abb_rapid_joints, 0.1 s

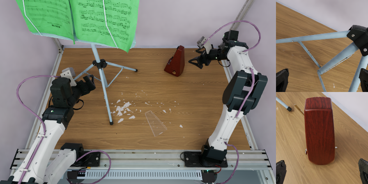R joints -13 123 109 -50 -49 -57, 511 -291 177, 45 67 -59, 83 -56 0, 89. L joints -3 49 36 -11 4 -28, 317 276 219, 91 -12 -41, 9 -89 45, 89. Camera -110 18 847, 50 0 -86, 1 -100 0
T_ROB_R: MoveAbsJ [-12.6,122.7,108.7,-50.2,-49.3,-56.9], vmax, fine, tool0;
T_ROB_R: g_MoveTo 89.4;
T_ROB_L: MoveAbsJ [-3.3,48.7,35.8,-11.3,3.5,-27.9], vmax, fine, tool0;
T_ROB_L: g_MoveTo 89.4;

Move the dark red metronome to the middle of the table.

T_ROB_R: MoveAbsJ [-12.3,123.1,110.3,-52.2,-51.2,-57.4], vmax, fine, tool0;
